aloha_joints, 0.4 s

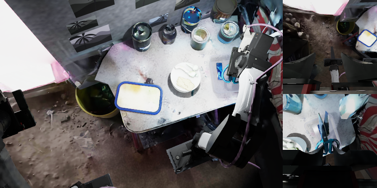R joints -47 83 60 -42 -4 -13, 214 -453 106, 34 -27 -90, -55 -83 4, 31. L joints 11 85 111 -87 5 11, 273 276 311, 49 0 -87, -1 -100 -1, 87. Camera 48 -14 1051, 22 -9 -97, -37 -93 0
[0.193, 1.478, 1.931, -1.523, 0.093, 0.187, 1.00, -0.815, 1.447, 1.050, -0.734, -0.064, -0.226, 0.36]

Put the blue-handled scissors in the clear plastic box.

[0.193, 1.478, 1.931, -1.523, 0.093, 0.187, 1.00, -0.829, 1.475, 1.016, -0.714, -0.092, -0.218, 0.00]
